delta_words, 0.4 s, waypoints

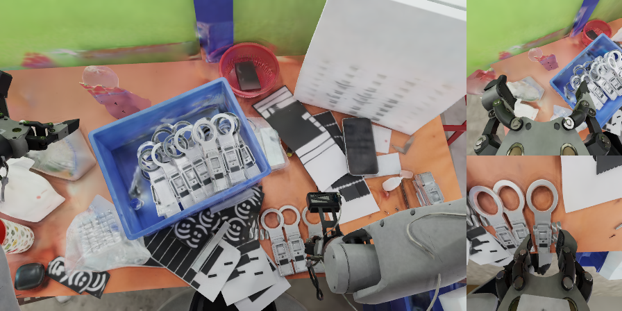R 209 817 45, 0 97 23, 100 -1 3, 49. L -342 559 261, 20 60 78, 96 3 -27, 121. Camera 851, 0 95 30, 100 0 0

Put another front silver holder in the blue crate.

R right 1 down 25 near 1 tipnear 1 close 1
